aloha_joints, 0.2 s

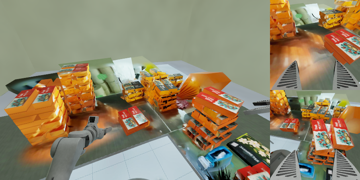R joints -100 -74 50 -79 25 -35 77, 329 -574 415, 59 37 -72, 53 -85 0, 119. L joints 85 3 -4 -126 -1 62 -3, 413 261 162, 75 0 -66, -1 -100 -1, 119. Base. Camera -113 26 781, 86 0 -50, 0 -100 0
[1.475, 0.058, -0.062, -2.195, -0.022, 1.087, -0.060, 0.99, -1.739, -1.295, 0.878, -1.384, 0.438, -0.618, 1.352, 0.99, 0.000, 0.000, 0.000]

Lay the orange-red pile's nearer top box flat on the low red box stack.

[1.475, 0.058, -0.062, -2.195, -0.022, 1.087, -0.060, 0.99, -1.739, -1.295, 0.878, -1.384, 0.438, -0.618, 1.352, 0.99, 0.008, -0.004, 0.020]
